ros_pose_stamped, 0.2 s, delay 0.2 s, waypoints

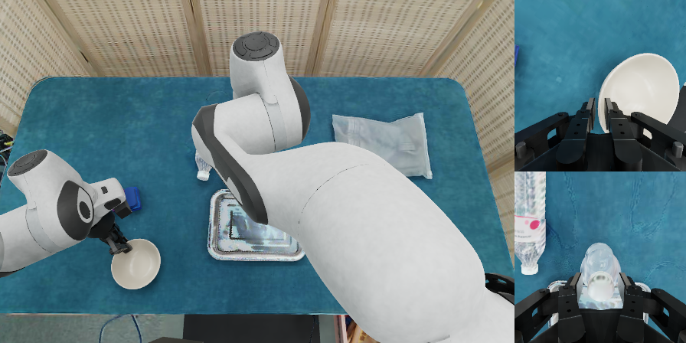R 568 50 168, 0 -1 -100, 12 -99 1, 42. L 312 359 51, -26 -22 -94, -70 -62 34, 13. Camera 226 14 867, 36 4 -93, 11 -99 0
right_pose: {position: {x: 0.5682, y: 0.0503, z: 0.1679}, orientation: {x: 0.998, y: 0.059, z: 0.000, w: 0.006}}
right_gripper: {position: 0.0424}
left_pose: {position: {x: 0.3123, y: 0.3586, z: 0.0507}, orientation: {x: 0.898, y: -0.405, z: -0.076, w: 0.155}}
left_gripper: {position: 0.0126}

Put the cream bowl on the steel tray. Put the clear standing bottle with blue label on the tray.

right_pose: {position: {x: 0.5653, y: 0.0494, z: 0.1705}, orientation: {x: 0.998, y: 0.056, z: -0.004, w: -0.004}}
right_gripper: {position: 0.0021}
left_pose: {position: {x: 0.3124, y: 0.3567, z: 0.0503}, orientation: {x: 0.898, y: -0.404, z: -0.072, w: 0.158}}
left_gripper: {position: 0.0000}
